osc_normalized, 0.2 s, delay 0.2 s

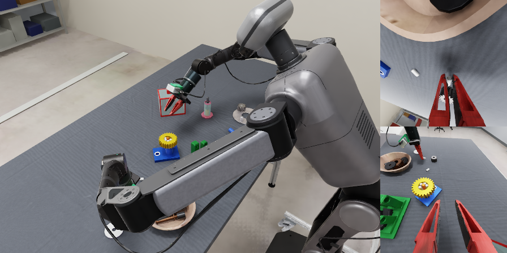R 504 -27 155, 21 79 -58, 98 -19 9, 29. L 425 345 33, 14 -23 -96, -1 97 -23, 9. Camera -140 808 906, 42 -66 -63, -84 -54 0

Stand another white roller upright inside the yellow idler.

[0.000, 0.000, 0.000, 0.000, 0.000, 0.000, 0.34, -0.013, -0.259, 0.084, -0.250, 0.229, 0.237, 1.00]
